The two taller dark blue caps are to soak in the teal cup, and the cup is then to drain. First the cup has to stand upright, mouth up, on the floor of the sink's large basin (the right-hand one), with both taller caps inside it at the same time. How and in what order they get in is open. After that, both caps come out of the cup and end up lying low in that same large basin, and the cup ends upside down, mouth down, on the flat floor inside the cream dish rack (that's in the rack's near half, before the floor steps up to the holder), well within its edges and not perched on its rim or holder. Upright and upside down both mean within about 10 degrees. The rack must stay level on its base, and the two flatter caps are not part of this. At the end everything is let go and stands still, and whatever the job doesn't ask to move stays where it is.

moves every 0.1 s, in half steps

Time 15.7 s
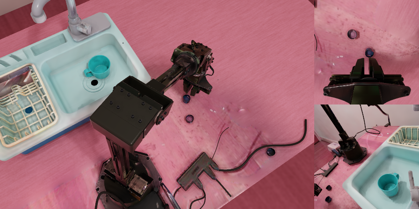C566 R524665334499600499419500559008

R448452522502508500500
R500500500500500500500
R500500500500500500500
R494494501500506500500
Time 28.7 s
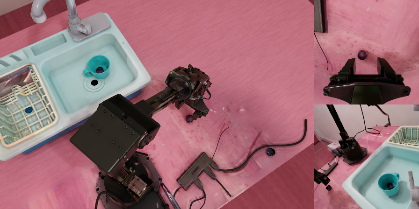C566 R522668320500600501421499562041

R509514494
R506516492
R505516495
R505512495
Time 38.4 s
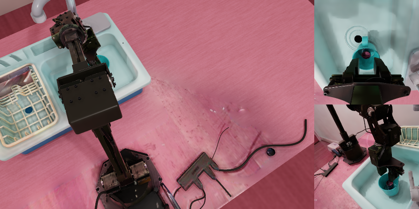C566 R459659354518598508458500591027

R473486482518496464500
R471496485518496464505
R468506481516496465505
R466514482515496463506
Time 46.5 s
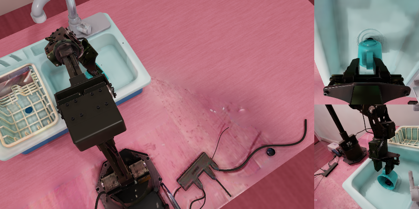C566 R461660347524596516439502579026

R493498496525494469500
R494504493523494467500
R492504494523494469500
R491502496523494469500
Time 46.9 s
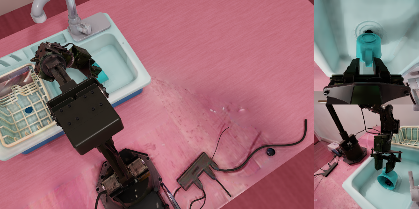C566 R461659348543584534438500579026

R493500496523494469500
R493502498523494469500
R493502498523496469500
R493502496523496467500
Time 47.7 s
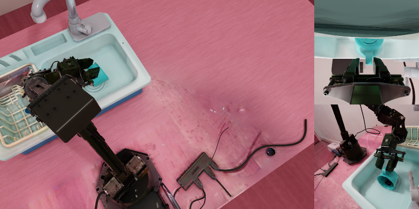C566 R461658348571544556438499579026

R493504496515496478500
R493504498511496485500
R496500499506496492500
R497500497
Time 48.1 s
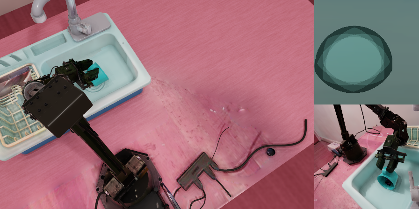C566 R461659348574534558438500578026

R497498497
R496498499
R496498499
R496498499
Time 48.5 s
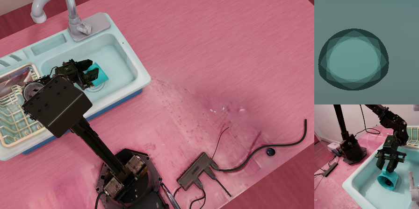C566 R461659348573534559437501578026

hold
hold
hold
hold
R500500500500500500475
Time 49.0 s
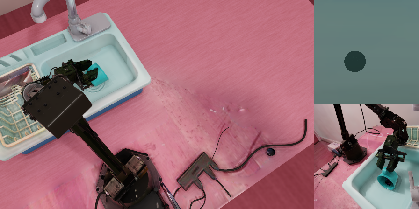C566 R460659348573533559437501578020

R500500500500500500475
R499494504500502506487
R498488507497504513489
R496484507490502519489
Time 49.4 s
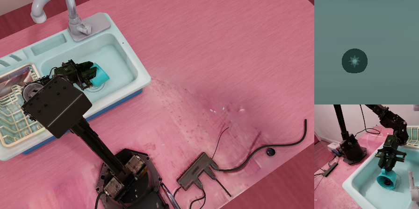C566 R460659347573535559437502577012

R499484504483502523489
R497482505481502532490
R501484506480502536490
R504486507478502537490
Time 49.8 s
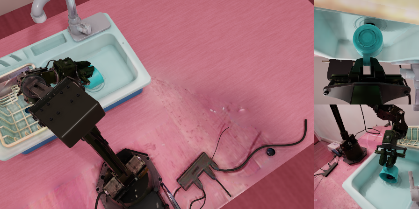C566 R458657347564557552435504576012

R506486507478504537490
R506488509478504537490
R507490511480504536490
R507490511480504534490
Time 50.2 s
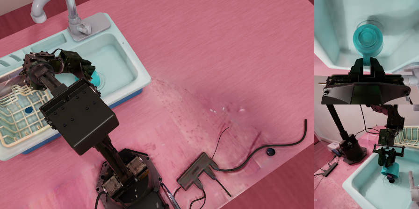C566 R458657346549578538435504576012

R508492508480504534490
R507492511480504536490
R507492511480504534490
R507486511479504532490
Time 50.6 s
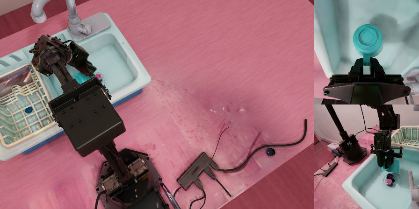C566 R458657346531593522434504575012

R508482506479502530490
R507470502481494530490
R504458501480490528490
R498450499484486525490
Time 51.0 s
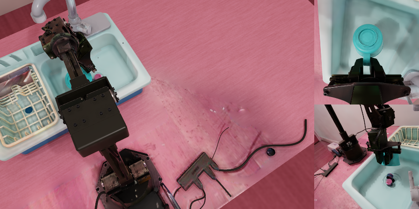C566 R457653345512599507427504569012

R493448498485480522490
R476452488488474518490
R462458481493470514490
R450466474497466511490
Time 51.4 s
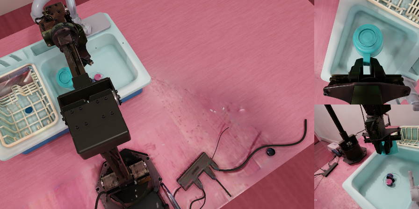C566 R454645342502600498417503555012

R443472469498464509490
R434484468496460507490
R434494468493458504490
R434496469495458503490
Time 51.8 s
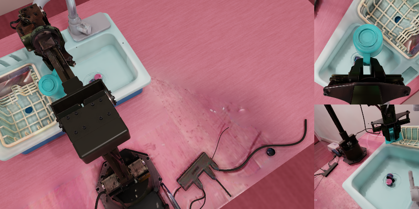C566 R443642336500600495405502532012

R434496469495458505490
R434502469491458506490
R435504471491460504490
R438508475488462503490
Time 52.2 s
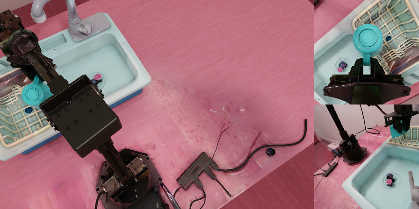C566 R432643331501599490400501505012

R436512477484462502490
R437516479480462501490
R440520483479462499490
R447526485484468500490
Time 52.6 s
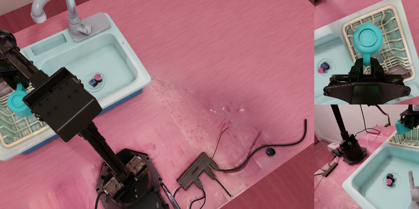C566 R421646327506597478402502480012

R453532487485474500490
R471520491490484501490
R484522494494492501490
R493524496497496503490
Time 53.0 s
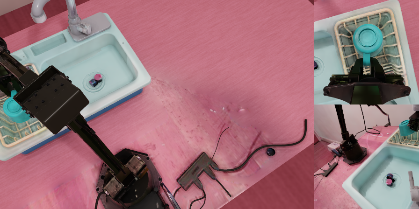C566 R417650326510596473404502471012

R495524495
R495520497497498503490
R495518497
R493516498
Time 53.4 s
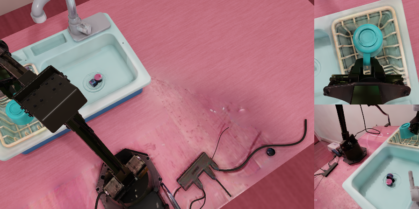C566 R417654326511595472405502470012

R493516498
R495514497
R496516499
R496510499
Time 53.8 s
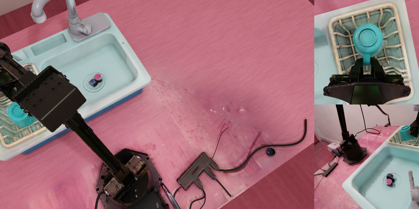C566 R417657325511595472405502470012

R494504500
R494500500
R494500500
R494498500
R494500500
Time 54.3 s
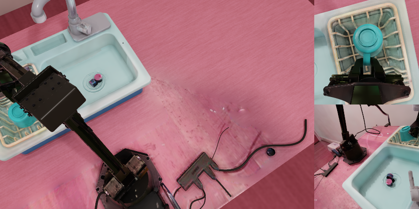C566 R417657325510595472405501470012

hold
hold
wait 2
R503504503
R506512507
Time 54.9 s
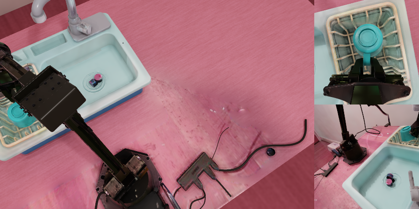C566 R416658325509596472405500469012

R510520506
R510524506
R509522504500502498490
R507514504
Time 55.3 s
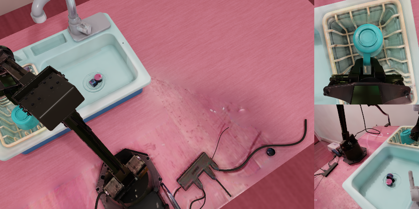C566 R416662325509596472405500468012

R507512502
R505514505
R505516503
R505514503
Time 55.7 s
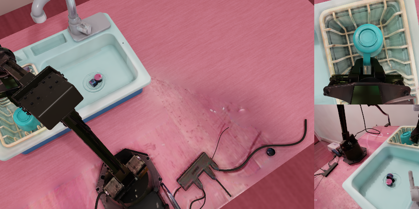C566 R416664325509596472405500468012

R505510505
R505508503
R505506503501502498514
R505504503501502498514
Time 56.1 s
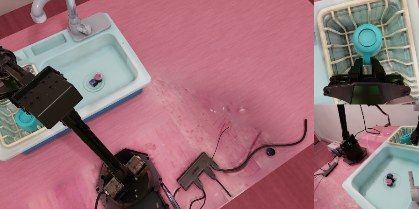C566 R417665325509596472405500468018

R503502505501502498511
R505500503
R505502503
R505502503
R502500501
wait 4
R497476503500500502500
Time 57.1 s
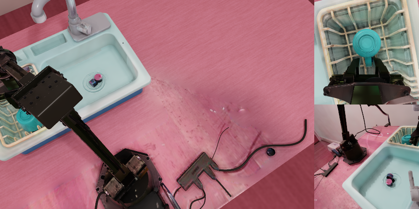C566 R417665325510595472405500468025

R494452508503502503500
R497426497503500503515
R500410485503498503515
R514408467501498504518
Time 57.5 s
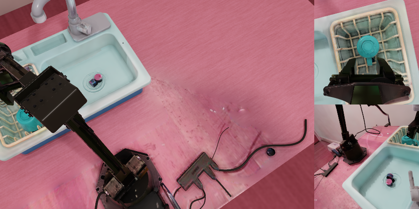C566 R418654324511595471405501469040

R523416455499498502511
R523436461498500500506
R515452471
R506476482
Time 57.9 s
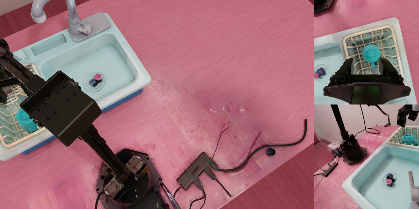C566 R422643320510595471405501470049

R499488490
R498496492
R498496492
R498496492
R500496492
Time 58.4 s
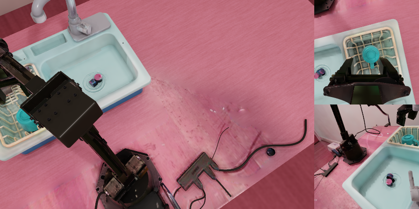C566 R422642319510595471405501470049

R499496494
R499496496
hold
hold
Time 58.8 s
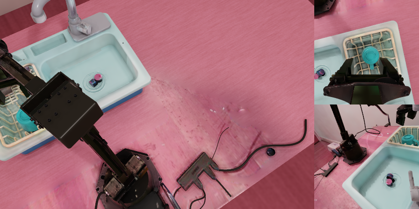C566 R422642318510595471405501470049

hold
hold
hold
hold
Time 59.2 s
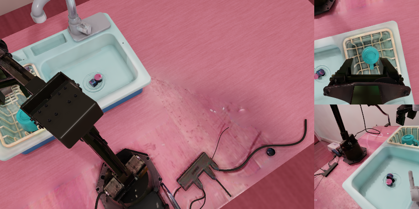C566 R422642318510595471405501470049

hold
hold
hold
hold
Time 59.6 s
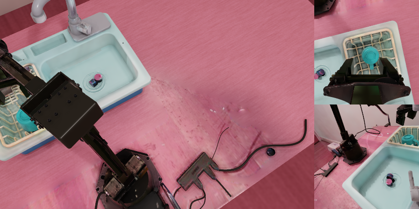C566 R422642318510595471405501470049

hold
hold
hold
hold
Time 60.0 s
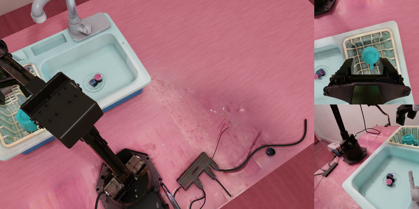C566 R422642318510595471405501470049

done
